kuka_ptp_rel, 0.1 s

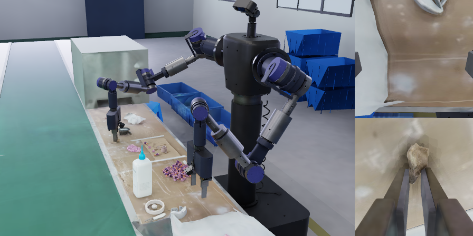R joints 147 -61 -123 -64 46 108 -126, 575 -324 22, -1 -1 -100, 43 91 -1, 9. L joints 58 82 -92 -109 -12 140 -20, 414 470 110, 0 -1 -100, 2 -100 1, 90. Camera 944 1675 877, -32 -88 -34, -94 35 0

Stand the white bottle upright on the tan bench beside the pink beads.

R: PTP_REL {A1 0.21, A2 0.22, A3 0.82, A4 -1.94, A5 0.66, A6 2.07, A7 1.50}
R: GRIP(5.8)
L: PTP_REL {A1 -2.89, A2 1.31, A3 1.34, A4 0.91, A5 0.26, A6 1.93, A7 -1.70}
